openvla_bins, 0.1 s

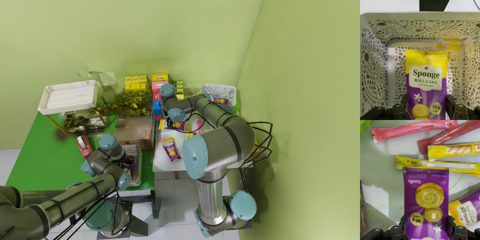R -53 26 1179, 3 57 82, -10 82 -56, 59. L -319 268 1105, 2 56 83, -100 6 -2, 57. Camera 1098, -2 -56 -83

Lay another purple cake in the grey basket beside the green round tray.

128 126 124 128 128 128 171 128 129 130 128 128 128 165
